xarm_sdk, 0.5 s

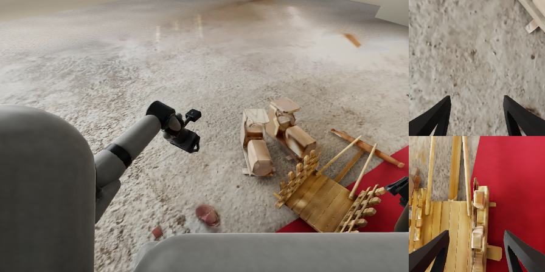R 364 -543 187, 56 -14 -82, -69 -61 -38, 57. L 563 106 192, 27 -36 -89, -60 -79 14, 54. Base. Camera 64 60 770, 69 -1 -72, -1 -100 0
right.set_servo_cartesian([364.3, -543.1, 186.5, -155.3, -26.1, -59.9])
right.set_gripper_position(534)
left.set_servo_cartesian([563.2, 105.7, 192.5, 171.3, -25.6, -33.3])
left.set_gripper_position(506)
base.move(0.0, 0.0, 0.0)

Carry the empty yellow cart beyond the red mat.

right.set_servo_cartesian([364.3, -543.1, 186.6, -155.3, -26.2, -59.9])
right.set_gripper_position(544)
left.set_servo_cartesian([522.7, -30.4, 201.3, 164.5, -30.5, -39.7])
left.set_gripper_position(519)
